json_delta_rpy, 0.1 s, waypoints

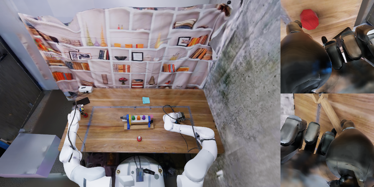R 543 -374 76, -16 -21 -96, -81 59 0, 16, tips 45 -154 235, 46 -179 234, 36 -146 143, 59 -145 137, 72 -151 119. L 668 558 64, 0 0 -100, 82 57 0, 60, tips -50 139 227, -49 211 224, -21 159 126, 2 160 127, 18 171 111. Camera -65 37 1289, 62 -3 -78, -2 -100 2

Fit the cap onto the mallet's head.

{"right": {"position": {"x": 0.8, "y": -0.5, "z": 0.2}, "rotation": {"roll": -0.1, "pitch": 0.2, "yaw": 0.3}, "grip": 0.00, "thumb": {"thumb_x": -0.3, "thumb_y": 1.0, "thumb_z": 0.5}, "index": {"index_x": -0.1, "index_y": -0.5, "index_z": 0.2}, "middle": {"middle_x": -0.1, "middle_y": -0.2, "middle_z": -0.2}}, "left": {"position": {"x": -1.9, "y": -0.1, "z": -16.5}, "rotation": {"roll": -0.1, "pitch": -0.1, "yaw": 0.0}, "grip": 0.66, "thumb": {"thumb_x": 0.4, "thumb_y": 0.9, "thumb_z": -0.1}, "index": {"index_x": 0.4, "index_y": -1.1, "index_z": 0.0}}}
